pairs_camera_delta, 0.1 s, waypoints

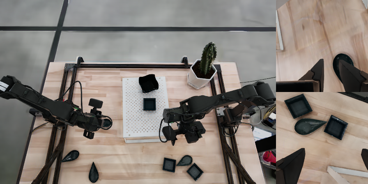R 196 227 869, -7 82 56, -96 11 -27, 72. L -176 137 952, 52 13 84, -24 97 0, 17. Camera 1040, 0 -43 -90

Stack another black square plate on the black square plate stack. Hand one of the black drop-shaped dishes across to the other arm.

R: position x=+10 y=+23 z=+7 rotation rx=+1.3 ry=-2.3 rz=-9.3 grip=+2 | L: position x=-12 y=+11 z=+11 rotation rx=+0.8 ry=+0.1 rz=+0.3 grip=-1
